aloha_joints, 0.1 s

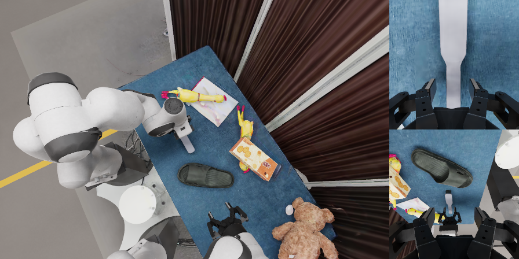R joints 11 -30 -20 -152 31 115 25, 361 -180 287, -1 61 -79, -100 1 2, 60. L joints -22 7 17 -158 -7 164 46, 392 229 43, 1 0 -100, -100 -2 -1, 50. Camera 308 -60 1162, 13 21 -97, 88 -47 1
[-0.381, 0.119, 0.301, -2.749, -0.130, 2.867, 0.806, 0.59, 0.198, -0.528, -0.351, -2.658, 0.537, 2.012, 0.432, 0.70]

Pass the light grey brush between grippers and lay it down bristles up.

[-0.381, 0.118, 0.302, -2.748, -0.131, 2.863, 0.808, 0.54, 0.198, -0.528, -0.351, -2.658, 0.537, 2.012, 0.432, 0.71]
